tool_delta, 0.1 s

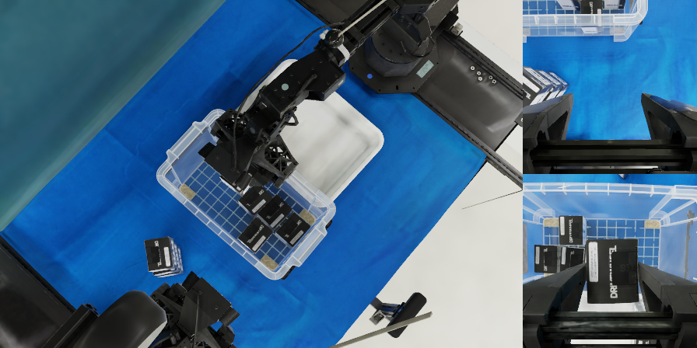R -36 989 207, -29 89 -34, -76 0 64, 47. L -88 961 -28, 33 87 37, 75 0 -66, 69. Camera 1230, 0 98 20, 100 0 0

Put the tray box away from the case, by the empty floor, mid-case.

R526498515500504500495 L500500500500500500501
